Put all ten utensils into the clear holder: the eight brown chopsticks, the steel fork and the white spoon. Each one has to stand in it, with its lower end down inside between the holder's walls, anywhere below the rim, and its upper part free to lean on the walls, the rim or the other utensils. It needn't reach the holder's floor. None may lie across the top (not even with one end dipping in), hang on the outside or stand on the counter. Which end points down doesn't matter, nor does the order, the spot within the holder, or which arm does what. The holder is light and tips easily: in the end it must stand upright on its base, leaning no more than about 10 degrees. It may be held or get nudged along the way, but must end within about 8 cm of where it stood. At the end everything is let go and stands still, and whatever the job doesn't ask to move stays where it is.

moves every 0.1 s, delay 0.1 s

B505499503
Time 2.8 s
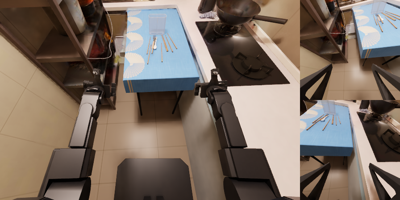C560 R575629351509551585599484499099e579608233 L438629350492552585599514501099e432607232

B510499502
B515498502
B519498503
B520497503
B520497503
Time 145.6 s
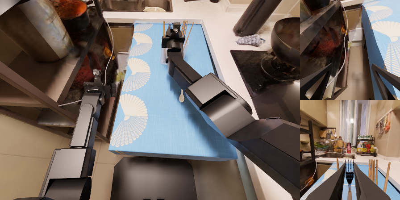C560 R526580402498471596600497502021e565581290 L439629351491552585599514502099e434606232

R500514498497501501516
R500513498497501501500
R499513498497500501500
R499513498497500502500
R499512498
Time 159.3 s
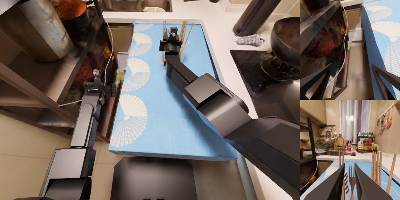C560 R525585402498474596600498502024e563581290 L439629351491552585599514502099e434606232

R498497484
R496494467
R490487451498498501500
R489481447494498501500
R486468453488498502512
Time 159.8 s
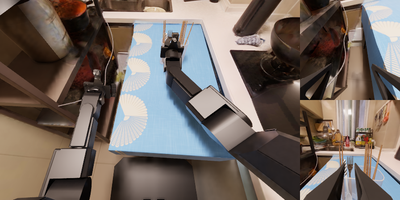C560 R526588390502484599600498497024e567588283 L439629351491552585599514502099e434606232

R485467460481498503512
R486463466480497503518
R488463470480498502512
R491462477483499501516
R490464481485498502510e501483521
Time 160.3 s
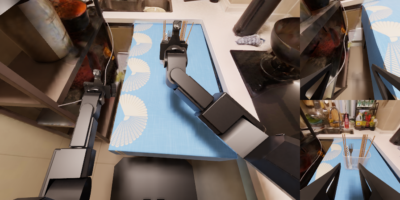C560 R524582372504530595600499496047e575588280 L439629351491552585599514502099e434606232

R493472486488498501510e499486517
R495478490491499501505
R496483496497499500500
R496485500
R497493499
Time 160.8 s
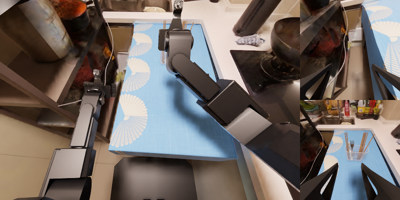C560 R522574367503549587600499497058e576582287 L439629351491552585599514502099e434606232

R497495499
R497495499
R498495499
R499495499
R498496500
R499498500
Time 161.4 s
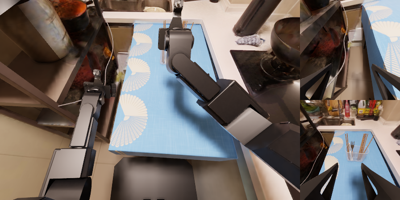C560 R522573367503547588600500497058e576582287 L439629351491552585599514502099e434606232

hold
hold
hold
hold
hold
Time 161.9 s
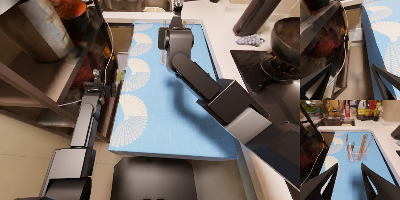C560 R522573367503547588600500497058e576582288 L439629351491552585599514502099e434606232

hold
hold
hold
hold
hold
